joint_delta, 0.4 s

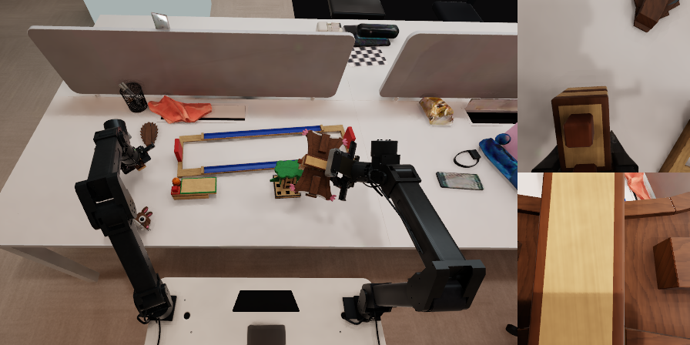R joints 2 81 70 -37 -42 -69, 361 -177 215, 45 69 -57, 88 -23 41, 31. L joints 22 124 105 -51 2 -18, 470 462 62, 30 7 -95, 58 -80 13, 31. Camera -93 41 915, 53 -2 -85, 0 -100 2

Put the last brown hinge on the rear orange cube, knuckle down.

R533622601318445365469 L511399364677627551469
